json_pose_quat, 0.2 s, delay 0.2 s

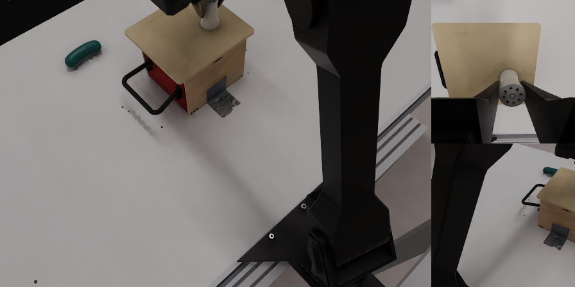R 387 -121 142, 4 -2 -100, 0 -100 2, 27. Camera 32 179 556, 36 -31 -88, -67 -75 -1
{"arm": {"position": [0.387, -0.121, 0.142], "rotation": [0.009, 1.000, 0.002, 0.021], "gripper": 0.027}}

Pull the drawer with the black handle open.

{"arm": {"position": [0.388, -0.121, 0.138], "rotation": [0.009, 1.000, 0.003, 0.015], "gripper": 0.046}}
